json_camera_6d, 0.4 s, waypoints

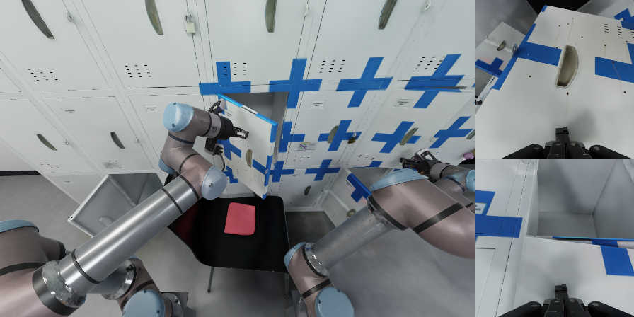R 856 8 982, -4 -26 96, -100 7 -3, 0. L 28 -94 723, 62 4 79, -74 -32 59, 0. Camera 982, -2 -68 -73
{"right": {"position": [0.856, 0.008, 0.982], "rotation": [0.063, 0.963, 0.261, -0.997, 0.072, -0.025], "gripper": 0.000}, "left": {"position": [0.028, -0.094, 0.723], "rotation": [-0.277, 0.945, 0.172, -0.738, -0.324, 0.593], "gripper": 0.000}}

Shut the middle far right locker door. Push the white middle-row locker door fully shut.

{"right": {"position": [0.858, 0.004, 0.987], "rotation": [0.060, 0.964, 0.260, -0.997, 0.070, -0.028], "gripper": 0.000}, "left": {"position": [0.057, -0.105, 0.730], "rotation": [-0.255, 0.950, 0.179, -0.753, -0.311, 0.580], "gripper": 0.000}}
